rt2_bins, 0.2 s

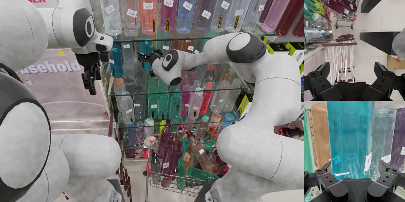R 795 76 127, 87 49 1, -49 87 -2, 85. L 316 252 280, -7 -1 -100, -100 0 7, 85. Camera -215 48 768, 68 -1 -74, -1 -100 0

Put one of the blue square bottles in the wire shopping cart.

0 128 129 128 128 128 128 121 128 128 128 128 128 128 0
